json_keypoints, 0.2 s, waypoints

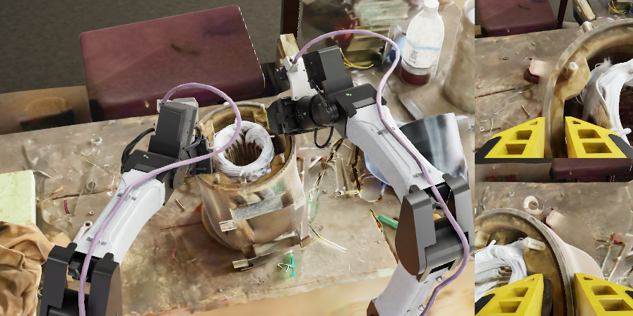R 374 -86 272, 61 41 -68, 34 -91 -24, 23. L 342 82 245, 75 -26 -61, -20 -97 17, 15. Camera -599 120 1261, 66 -9 -74, -13 -99 0
{"right": {"points": [301.0, -135.2, 353.0, 366.9, -66.4, 276.9, 381.6, -105.9, 266.3]}, "left": {"points": [251.8, 112.8, 318.2, 338.1, 64.6, 247.8, 345.1, 98.9, 241.8]}}

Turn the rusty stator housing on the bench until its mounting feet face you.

{"right": {"points": [289.3, -129.5, 349.3, 365.3, -78.5, 270.9, 364.4, -96.0, 261.3]}, "left": {"points": [275.8, 122.8, 313.9, 355.4, 74.8, 237.4, 364.0, 92.8, 237.6]}}
